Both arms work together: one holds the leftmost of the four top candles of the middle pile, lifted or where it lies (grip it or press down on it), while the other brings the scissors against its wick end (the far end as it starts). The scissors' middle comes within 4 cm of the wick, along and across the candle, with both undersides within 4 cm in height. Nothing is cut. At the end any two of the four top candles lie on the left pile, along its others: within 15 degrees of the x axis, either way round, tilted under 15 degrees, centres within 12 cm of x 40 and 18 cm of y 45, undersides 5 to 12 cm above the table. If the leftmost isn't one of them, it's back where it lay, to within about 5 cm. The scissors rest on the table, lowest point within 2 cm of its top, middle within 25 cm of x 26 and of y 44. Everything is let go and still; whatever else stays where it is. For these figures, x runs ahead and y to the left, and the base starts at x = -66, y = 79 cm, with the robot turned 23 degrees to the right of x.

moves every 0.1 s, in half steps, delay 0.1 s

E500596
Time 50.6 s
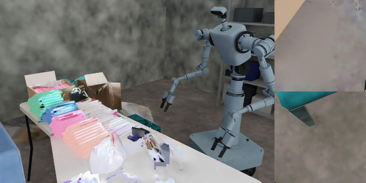C520 R566759817461591486467501595088e676665859 L647762632462592487471501596087e757660660 E500546

R496498501 L506504508 E500596
L506504508 E500548
L505502506 E500509
L505502506
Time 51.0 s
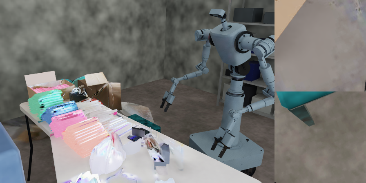C520 R566759817461591486467501595088e677665859 L647762632462592487471501596087e757660660 E500563

L505502506
R499496496 L494490506500502500500
R500490494 L484480510500504500500
R499482491498496499500 L469458519502510501500
R496476486 L456440526502514501500
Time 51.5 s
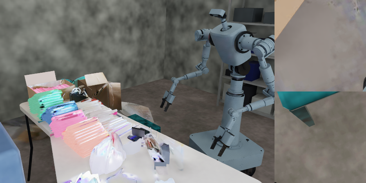C520 R566758816461591485467501594088e676665859 L645759634463592489473501596087e756661659 E500563

R495470484499494497500 L442424530499516502500
R496462478499494497500 L432414535499518502500
R493454475499494497500 L428408536501518503500
R493448470497492497500 L428406536501520503500
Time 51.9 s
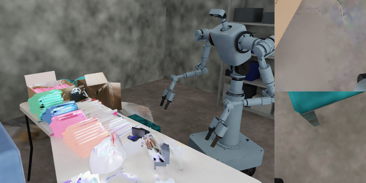C520 R566750812464592483463503593088e674666859 L633743641461592494485500599087e750663654 E500563

R489444469496490499500 L430410543501520504500
R491442470499490497500 L429410547501520504500
R491440468499492497500 L433416559501522503500
R489440467496492499500 L435420567501522503500
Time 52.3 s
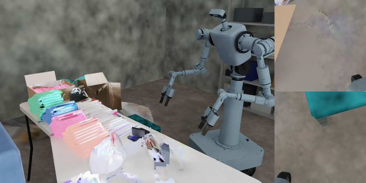C520 R564738805468592479457506590088e670666858 L619724650460592501501500600087e737666650 E500563

R491442468497490497500 L442428578499524502500
R490440465497490497500 L445434587501526504500
R489440467497490497500 L450444598501528504500
R491442468497490497500 L459452602501528503500
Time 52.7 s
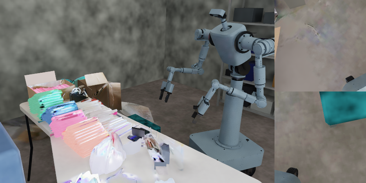C520 R563726798472593474451509587088e663667856 L607709668459591509520500598087e721668650 E500563

R489440467496492499500 L466462609501528503500
R489440467496492499500 L471470612501528503500
R490440465497490497500 L476476616501528503500
R490440465497490497500 L478478617501526503500
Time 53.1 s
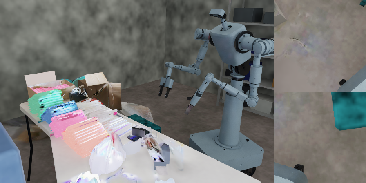C520 R561713791477593470446513583088e654667853 L600702691461590518541500591087e708668655 E500563

R490440465497492497500 L480480617501526503500
R490440465497492497500 L480480617501526503500
R489442467496492499500 L480480617500526500500e431484520
R491444470498492499500 L480478617500526500500e427480519
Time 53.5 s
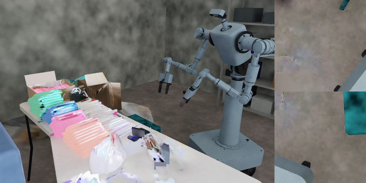C520 R560700784481593467440516579088e644666847 L596698717464590526559500581087e696666663 E500563

R491452474499492497500 L479478613501526503500
R491458476496492499500 L480480615501526503500
R494466479498494499500 L482482601501522503500
R497472484 L485482588501520503500
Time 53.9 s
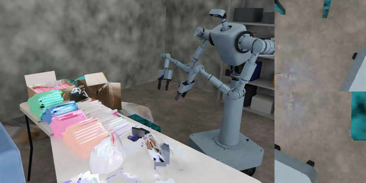C520 R559690778485592464436518575088e635665843 L592694741469589533573500568087e682662669 E500563

R497480489498498499500 L489488562500514500500e457478511
R496486492 L492492539500508500500e464482501
R499494496 L495494517
L501498504
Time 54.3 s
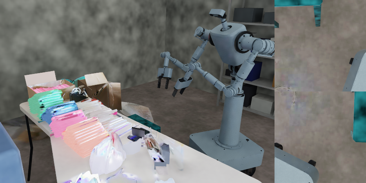C520 R558687776486592464435519574088e632664841 L590692753472589536579500561087e674658673 E500563

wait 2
B505501501
B510501501
B515502500
B518502500
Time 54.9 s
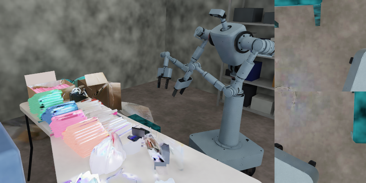C520 R557686776485592464435519573088e631663840 L589692753472589536580500561087e673658673 E500563

B519503501
B519503501
B519503500
B520502500
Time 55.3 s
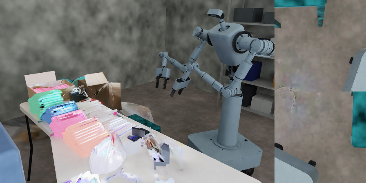C520 R553686774486592464435519573088e627663838 L585692751472589536580500561087e669658671 E500563

B520502500
B520502500
B519503500
B519503501
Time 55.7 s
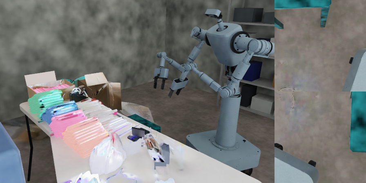C520 R548686772486592464435519573088e622663836 L581692749472589536580500561087e664658669 E500563

B519503501
B519503500
B519502500
B519502500
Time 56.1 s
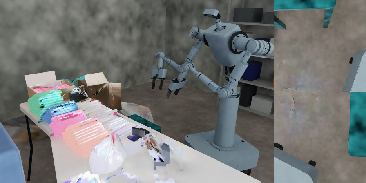C520 R544686770486592464435519573088e618663834 L576692747472589536580500561087e660658667 E500563

B519502500
B519503500
B520503500
B520503501
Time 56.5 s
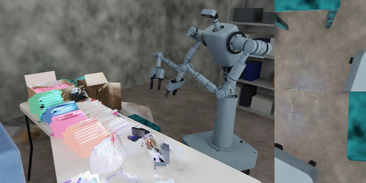C520 R539686768486592464435519573088e613663832 L572692745472589536580500561087e655658665 E500563

B520503500
B519503500
B519503500
B519502500
